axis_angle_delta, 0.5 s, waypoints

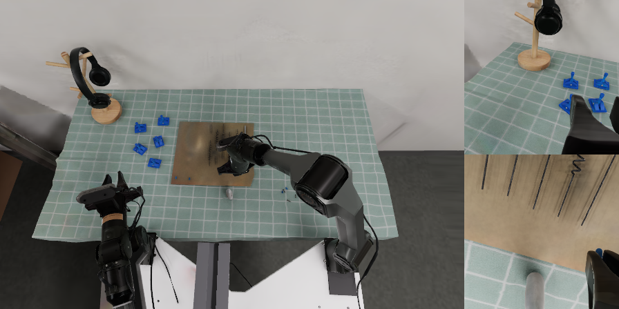R 249 2 55, 1 2 -100, 34 -94 -1, 4. L 169 355 206, 90 31 -31, 32 -95 -2, 26. Camera -39 16 910, 38 1 -92, 3 -100 0

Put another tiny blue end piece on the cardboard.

right position: -1.2 8.4 -0.5; rotation: -0.03 0.07 -1.00 13.2; gripper: 0.1
left position: 0.0 0.0 -0.1; rotation: 0.95 0.13 -0.29 0.4; gripper: 2.6
